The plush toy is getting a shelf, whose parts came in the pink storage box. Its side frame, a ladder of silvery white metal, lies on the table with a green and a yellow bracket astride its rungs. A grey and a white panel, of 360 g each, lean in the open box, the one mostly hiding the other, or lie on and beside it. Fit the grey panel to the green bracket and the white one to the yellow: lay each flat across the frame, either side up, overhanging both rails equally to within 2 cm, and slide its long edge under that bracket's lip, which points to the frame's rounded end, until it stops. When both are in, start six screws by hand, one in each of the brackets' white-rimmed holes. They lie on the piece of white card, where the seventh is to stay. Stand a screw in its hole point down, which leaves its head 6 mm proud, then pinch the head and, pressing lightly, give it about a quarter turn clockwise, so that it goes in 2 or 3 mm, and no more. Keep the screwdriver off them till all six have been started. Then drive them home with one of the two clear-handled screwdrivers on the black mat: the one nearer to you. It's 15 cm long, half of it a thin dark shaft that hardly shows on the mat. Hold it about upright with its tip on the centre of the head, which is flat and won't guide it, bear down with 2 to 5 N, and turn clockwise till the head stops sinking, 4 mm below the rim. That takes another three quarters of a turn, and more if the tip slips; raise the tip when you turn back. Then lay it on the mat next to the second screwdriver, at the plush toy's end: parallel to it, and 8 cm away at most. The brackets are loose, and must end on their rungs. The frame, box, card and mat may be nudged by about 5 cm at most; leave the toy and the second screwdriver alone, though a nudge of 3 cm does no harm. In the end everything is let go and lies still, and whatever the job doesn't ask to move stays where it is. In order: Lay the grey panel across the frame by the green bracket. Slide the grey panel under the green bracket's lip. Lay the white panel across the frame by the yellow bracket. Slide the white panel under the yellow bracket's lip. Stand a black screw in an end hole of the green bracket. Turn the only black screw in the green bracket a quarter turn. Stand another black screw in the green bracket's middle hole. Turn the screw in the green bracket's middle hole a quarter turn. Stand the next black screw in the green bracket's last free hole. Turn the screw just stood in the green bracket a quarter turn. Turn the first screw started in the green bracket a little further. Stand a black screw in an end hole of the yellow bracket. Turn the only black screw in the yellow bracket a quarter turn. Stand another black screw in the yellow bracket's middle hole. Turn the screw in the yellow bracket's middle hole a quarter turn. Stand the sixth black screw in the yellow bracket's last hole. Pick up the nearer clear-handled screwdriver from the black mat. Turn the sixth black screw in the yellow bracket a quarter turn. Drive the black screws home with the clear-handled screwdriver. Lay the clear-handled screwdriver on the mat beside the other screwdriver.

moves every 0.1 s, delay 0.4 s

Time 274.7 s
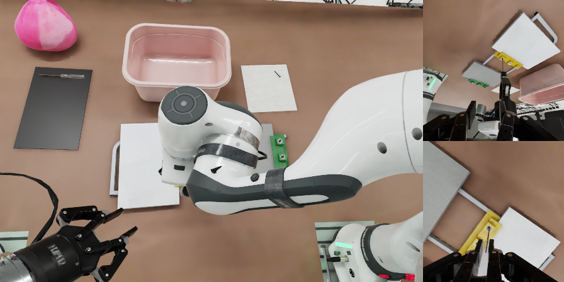C568 R500685300499600501422500437010e597554269 L476639262556567548435500576038e331557223

R503504499
R503505499499500499490
R504505498
R504505498
R504505498
R504505498
R504505498
R504505498
R504505498
R504505498
R504504498
R504504498
R504504498
R504504498
R504504498
R504504498
R504504498
R504504498499508499490
R504505498499516499490
R502505497499533499490
R501505496499545499490
R501505496499559499490
R501505496498567500490
R502505496498573500490
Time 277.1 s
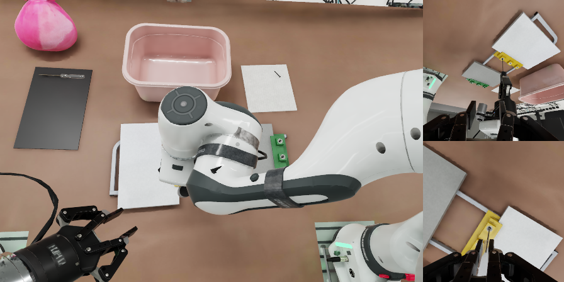C568 R500685300500600501416500446010e597554269 L476639262556567548435500576038e331557223

R502505496498575500490
R502505496497576501490
R501505496497577501490
R501505495497578501490
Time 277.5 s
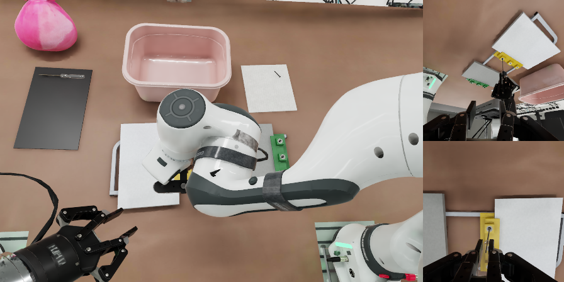C568 R500686300501600502400501503010e596554268 L476639262556567548435500576038e331557223

R501505495498575501490
R500505495498554501490
R500505495498555501490
R500505496497561501490
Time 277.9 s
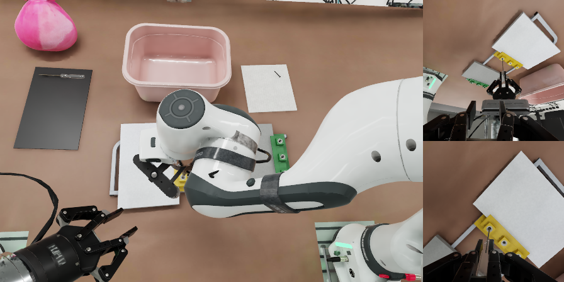C568 R501686300502600501432500574010e595554266 L476639262556567548435500576038e331557223

R500505496497559501490
R500505496498552501490
R499505497498533501490
R499504497498518501490
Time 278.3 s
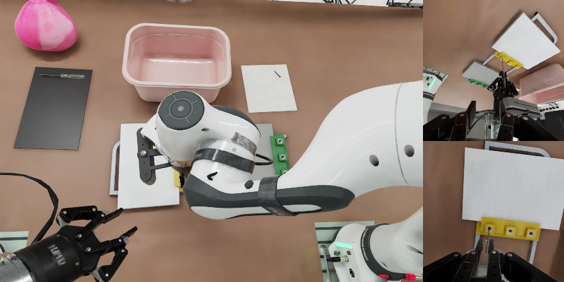C568 R501686300502600501491499600010e595555265 L476639262556567548435500576038e331557223

R499504498498508501490
R500504498498505501490
R499504498498503501490
R499504498498502501490
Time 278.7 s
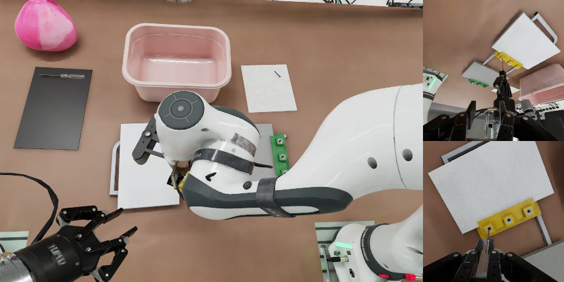C568 R501686300501600500539499592010e594555264 L476639262556567548435500576038e331557223

R499504498498502501490
R499504498498502501490
R499504498498502501490
R499504497
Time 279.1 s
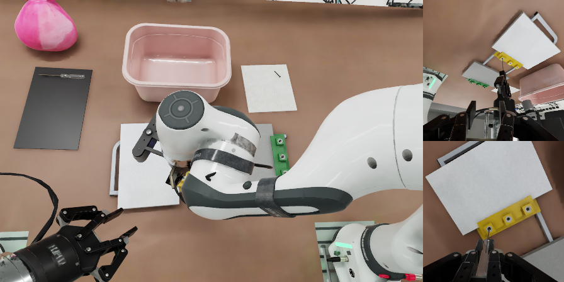C568 R501686300501600500542499591010e594555264 L476639262556567548435500576038e331557223

R499504497
R499504497
R499504497
R499504497498510501490
R498504497498518501490
R498505497498534501490
R498505497498546501490
R497505496498558501490
R497505496498566501490
R497505497498570501490
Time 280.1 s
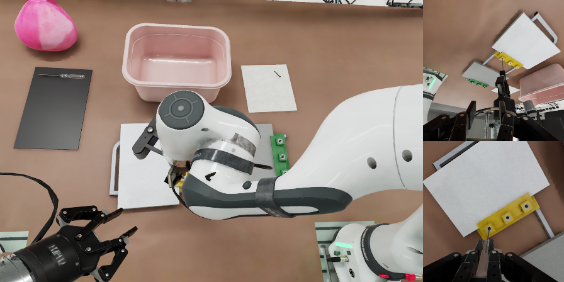C568 R501686299501600500552499586010e594555264 L476639262556567548435500576038e331557223

R497505497498572501490
R497506498498572501490
R497506498498573501490
R497506498498573501490
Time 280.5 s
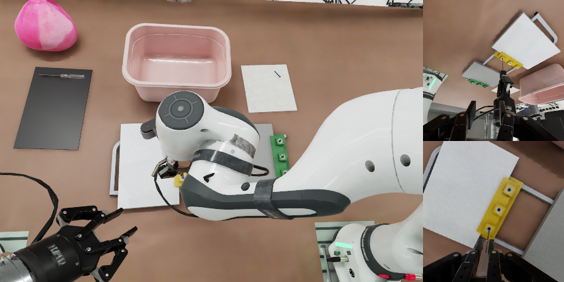C568 R501687299501600500591499542010e594555263 L476639262556567548435500576038e331557223

R497506499498573501490
R498505499498573501490
R498505499498573501490
R498505499498562501490
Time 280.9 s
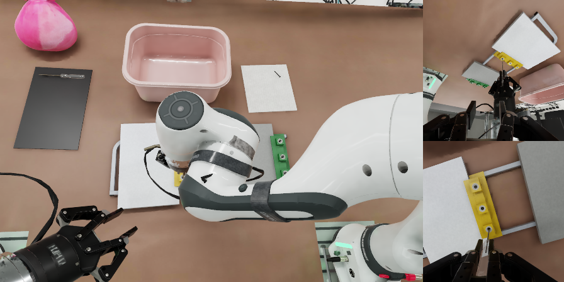C568 R501687299500600500594500467010e593555261 L476639262556567548435500576038e331557223

R498505498499552501490
R498505498498533501490
R498505497498519501490
R498505497498509501490
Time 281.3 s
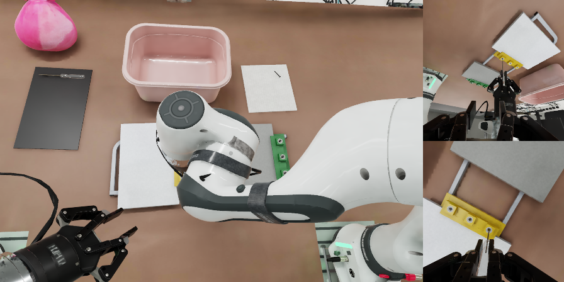C568 R500687299500600501546501411010e592555260 L476639262556567548435500576038e331557223

R498505497498505501490
R498505497498503501490
R498505497498502501490
R498505497
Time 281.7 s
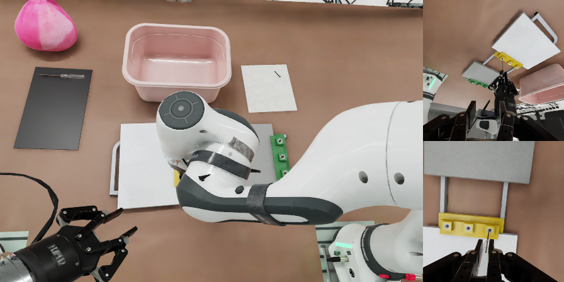C568 R500687299500600502514502401010e592555259 L476639262556567548435500576038e331557223

R498505496
R498505496
R498505496
R498505496
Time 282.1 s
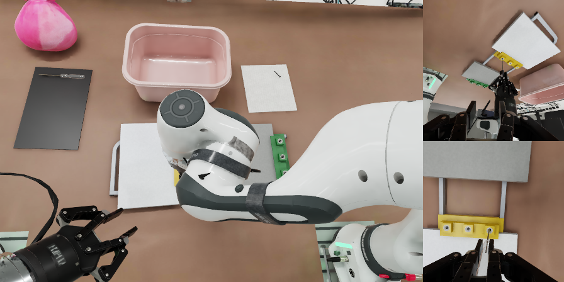C568 R500687300500600501511501401010e592555259 L476639262556567548435500576038e331557223

R498505496
R498505496
R499496498
R500487499
R501483499
R501478500
R501476500
R501475500
R500476499499484502490
R499478498500467502490
R499479497500446502490
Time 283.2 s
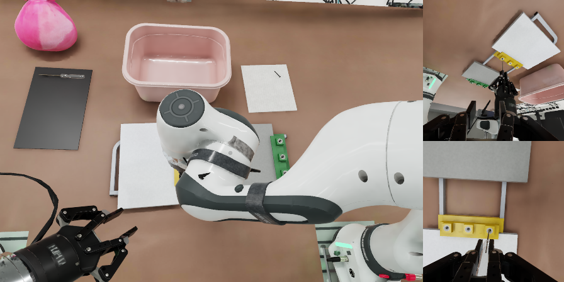C568 R500687300500600501511501401010e592555259 L476639262556567548435500576038e331557223

R499480497500432501490
R500480498500425501490
R500479500500421501490
R500479501500422501490
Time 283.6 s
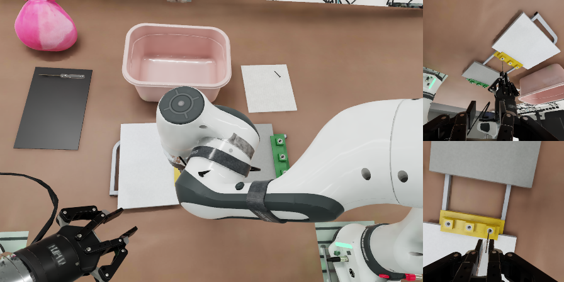C568 R501686300501600501528500404010e592555259 L476639262556567548435500576038e331557223

R499478501500442502490
R499478501500441502490
R499478501500435502490
R499478501500426502490
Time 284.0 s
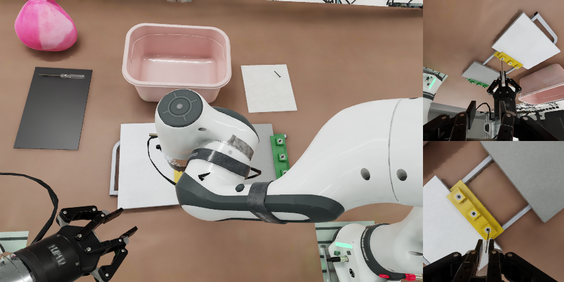C568 R501687299501600500585499448010e592555260 L476639262556567548435500576038e331557223

R499478502500424502490
R499478503501443502490
R499478503501441502490
R499478503501437502490
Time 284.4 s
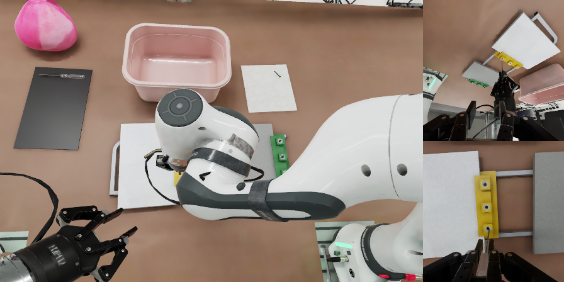C568 R501687299501600499600499509010e593555261 L476639262556567548435500576038e331557223

R499478503500429502490
R499478503500431502490
R499479504501435503490
R499479503501444502490
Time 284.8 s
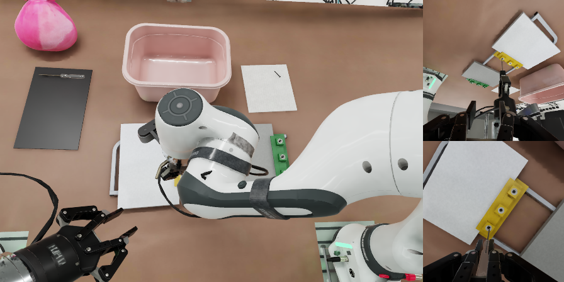C568 R502687299502600498574500567010e593555262 L476639262556567548435500576038e331557223

R498479503501451502490
R498479503501464502490
R498479503501473502490
R499482503501483502490
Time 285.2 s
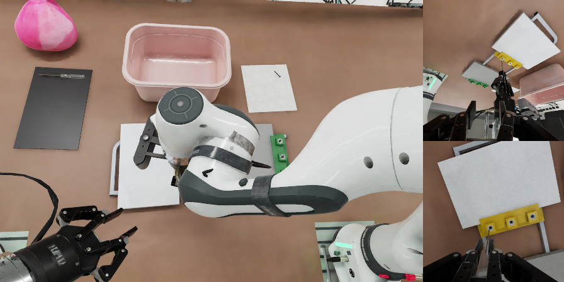C568 R502687299502600498515502599010e594555263 L476639262556567548435500576038e331557223

R499485503502489502490
R499487502502493502490
R499489502502495502490
R499491502501495502490
